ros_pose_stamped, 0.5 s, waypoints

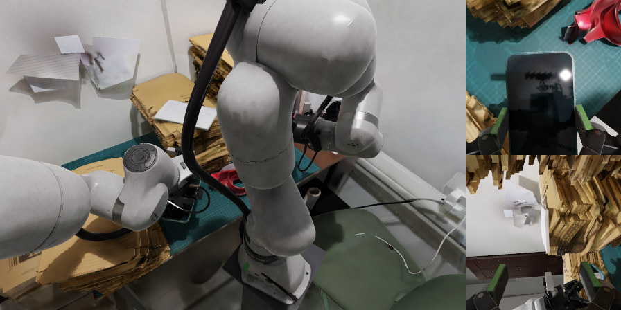R 193 -547 289, 96 27 -5, -5 -1 -100, 91. L 291 -274 111, 17 -33 -93, -89 -46 1, 82. Camera -122 4 795, 42 -55 -72, -79 -61 0
right_pose: {position: {x: 0.1925, y: -0.5466, z: 0.2894}, orientation: {x: -0.578, y: 0.438, z: -0.414, w: 0.551}}
right_gripper: {position: 0.0908}
left_pose: {position: {x: 0.2908, y: -0.2741, z: 0.1112}, orientation: {x: 0.841, y: -0.507, z: 0.161, w: 0.102}}
left_gripper: {position: 0.0819}

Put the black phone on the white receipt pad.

right_pose: {position: {x: 0.1925, y: -0.5465, z: 0.2893}, orientation: {x: -0.578, y: 0.438, z: -0.414, w: 0.551}}
right_gripper: {position: 0.0905}
left_pose: {position: {x: 0.2964, y: -0.2807, z: 0.2973}, orientation: {x: 0.845, y: -0.501, z: 0.162, w: 0.096}}
left_gripper: {position: 0.0413}
